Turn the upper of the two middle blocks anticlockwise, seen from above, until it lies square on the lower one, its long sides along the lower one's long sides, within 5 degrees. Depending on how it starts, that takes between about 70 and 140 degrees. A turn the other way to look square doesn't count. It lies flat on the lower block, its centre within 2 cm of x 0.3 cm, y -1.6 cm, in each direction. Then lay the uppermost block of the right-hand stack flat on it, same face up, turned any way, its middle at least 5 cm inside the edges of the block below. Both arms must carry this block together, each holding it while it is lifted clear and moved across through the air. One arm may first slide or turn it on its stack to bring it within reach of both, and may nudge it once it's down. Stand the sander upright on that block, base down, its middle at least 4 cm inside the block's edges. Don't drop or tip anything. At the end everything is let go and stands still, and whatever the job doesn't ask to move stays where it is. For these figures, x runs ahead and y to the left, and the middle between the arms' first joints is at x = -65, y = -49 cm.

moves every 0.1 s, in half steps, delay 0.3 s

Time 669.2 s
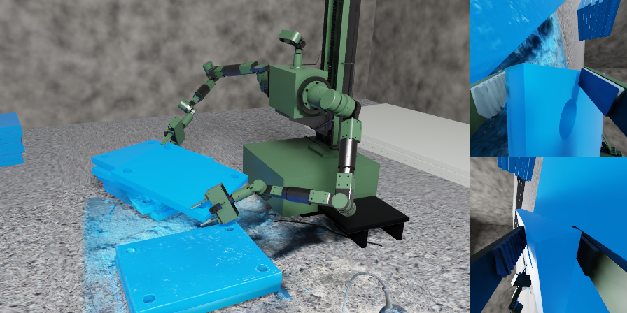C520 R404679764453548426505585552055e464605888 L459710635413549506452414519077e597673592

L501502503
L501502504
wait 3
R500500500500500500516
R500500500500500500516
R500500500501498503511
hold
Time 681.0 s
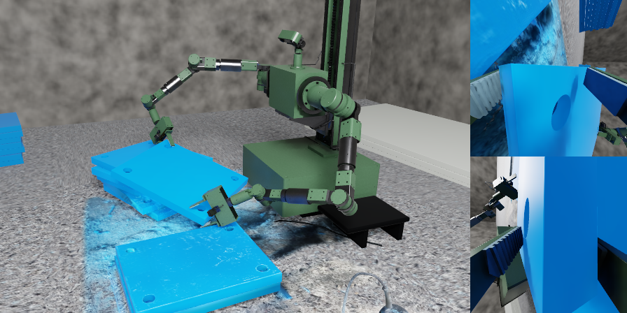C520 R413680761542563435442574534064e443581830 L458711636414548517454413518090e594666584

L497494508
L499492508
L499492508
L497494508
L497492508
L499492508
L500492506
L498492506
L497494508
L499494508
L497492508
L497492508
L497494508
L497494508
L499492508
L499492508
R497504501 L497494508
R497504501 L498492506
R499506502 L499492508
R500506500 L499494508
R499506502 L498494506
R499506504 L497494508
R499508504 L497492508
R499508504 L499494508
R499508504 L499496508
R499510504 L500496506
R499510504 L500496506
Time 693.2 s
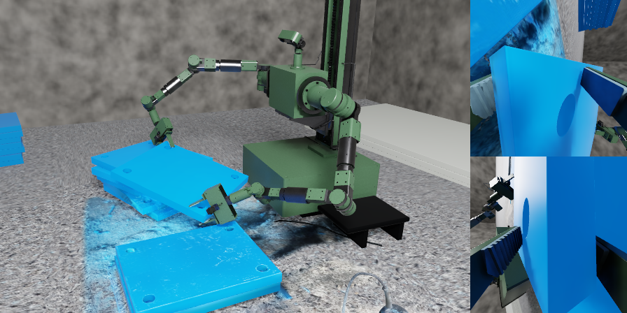C520 R413682761542564435443574535066e442582830 L457710638414548517455413518083e592666584

R501494498 L497490503
R501492498 L499488504
R501492498 L498488506
R501494498 L496490505
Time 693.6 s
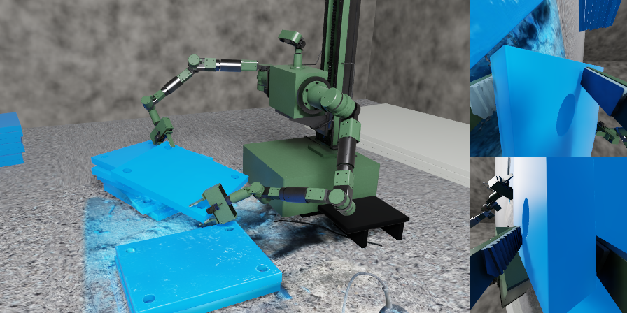C520 R413682761542564436443574536066e443581830 L457710637414549517454413519083e592665584

R501494496 L496490505
R501494496 L497490503
R501494498 L497490503
R499494497 L496490505
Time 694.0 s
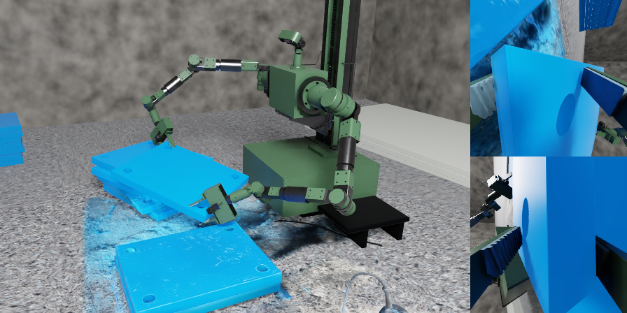C520 R413682762542565437443573537067e443581830 L457710638415549516454414519083e592665584

R499494497 L498490506
R501494498 L499490504
R501494498 L497490503
R499494496 L496492505
R499494497 L496490505
R501494498 L497490503
R501494496 L497490503
R499494497 L496490505
R499494497 L498492506
R501494496 L499490504
R501494496 L497490503
R501494498 L496490505
R503494499 L498492506
R505496498 L498492506
R506496500 L496490505
R508496501496500501490 L498490506502502501490
R511496500 L498490506
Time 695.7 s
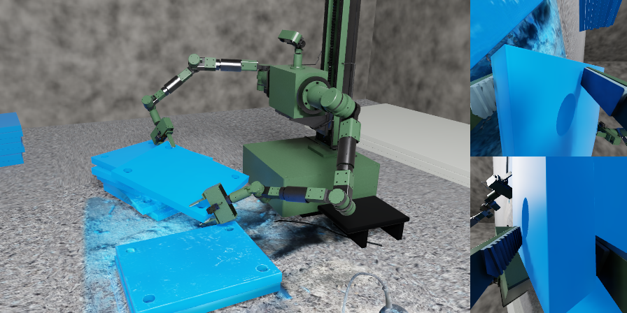C520 R414682762542565437443573537067e443580831 L457710638415549516454414519083e592665584

R512496502 L498492506
R512496502 L497492508
R500500500500500500490 L500500500500500500490
R500500500 L500500500500500500490
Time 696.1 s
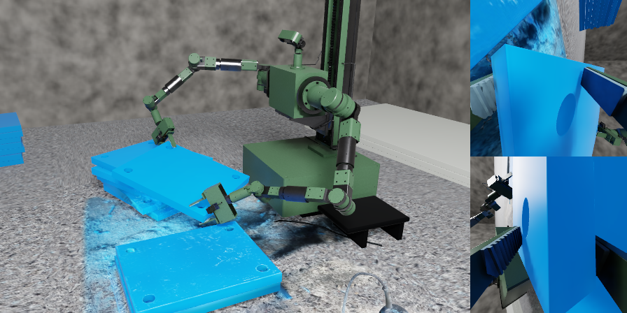C520 R415682762541564435443574536066e443580832 L457710638415550517453414520083e591664583

R494496493 L493492502
R491496495 L495498496
R499498497 L492500493
L488506485
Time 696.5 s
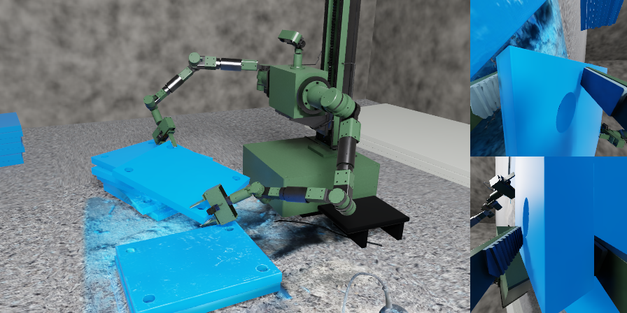C520 R416681762542564436444574536064e443579832 L458711637415550517453414521083e592664583

L488508481
L490508479
R496500499499500502490 L489510477
L493506485
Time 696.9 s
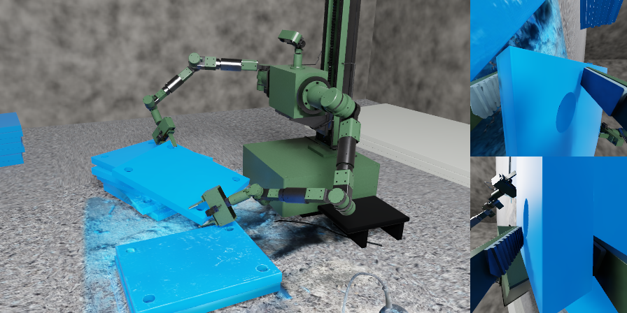C520 R416681762543563435444575536062e443579832 L456712636415549519454414521083e591664583

L496500492
L498498493
L498498493
L498498495
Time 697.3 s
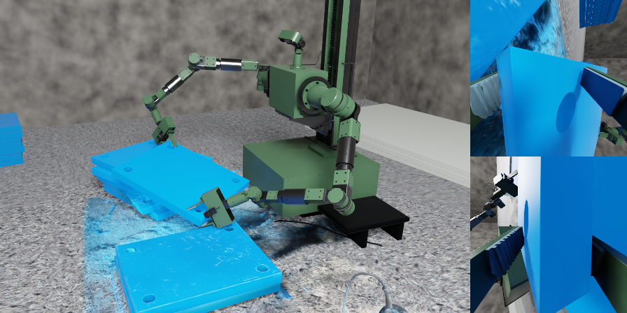C520 R416680761543563435444575536061e443579831 L455713635415549520455413521083e590664583

L498500495
L498500493
L498498495
L498498495
L498498495e493488489
L498500493
L498498493
L498498495
L498498495
L498500493
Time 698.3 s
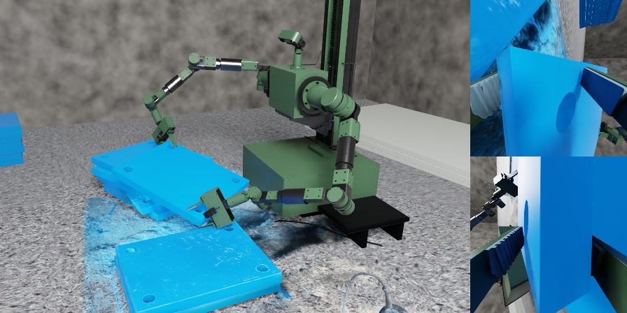C520 R416680761543563435444575536061e443579831 L455713635415549520455413521083e590663582

L498500493
L498498495
L499498496
L499500496
L498500493
L498500493
L498500493
L498500493
R497500501499498504505 L498498495500498500505
L498498495
R496500499 L498498495
L498496495
R498498499 L498494495
R496498499 L498492495
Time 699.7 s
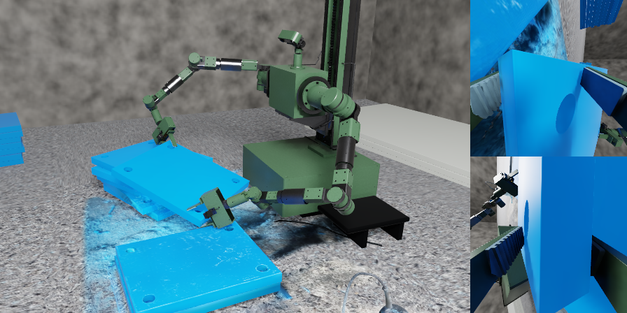C520 R416680761543563435444575535061e443579831 L455713635415549519455413520082e590663582

R496498499498500499500 L499492497
R499496497 L497492497
R499496497 L497492497
R497496497 L497492497
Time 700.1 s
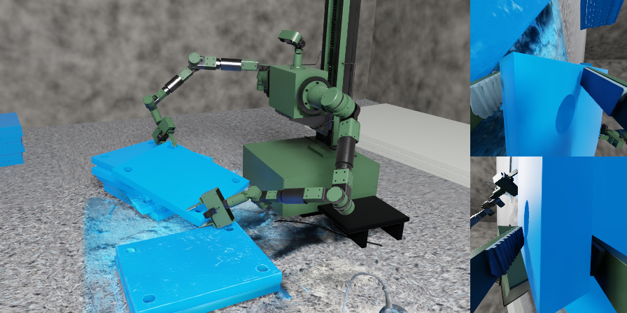C520 R416680761543563436444575535061e443579831 L455712635415550518454414520082e589662582

R497496497 L497490497e503504503
R499496497 L497490497e503504503
R499494497 L498490499
R497494497 L497490501
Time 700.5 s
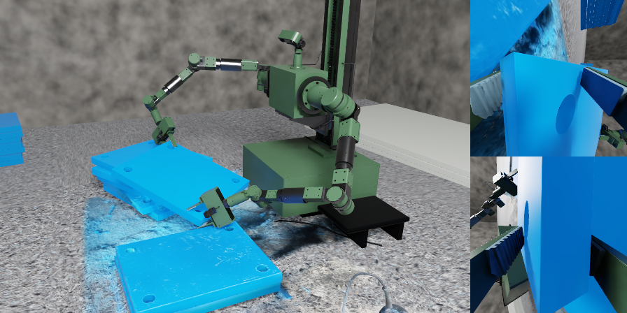C520 R416681761543563436444575535061e443580831 L455712634415550518454414521082e589662581

R499494496 L496488501
R499494496 L497488501504498501500
R499494496 L497488501
R499492496 L497488501
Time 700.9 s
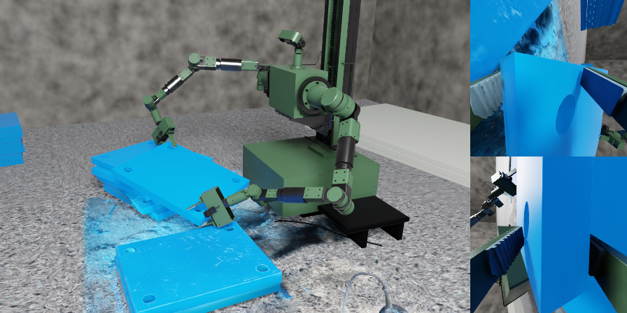C520 R416681761543563436443574536062e443579831 L455712634416551517453414521082e590662582

R499492496 L496488501
R499492496 L496486501
R500500500500500500500 L500500500500500500500
R500500500500500500500 L500500500
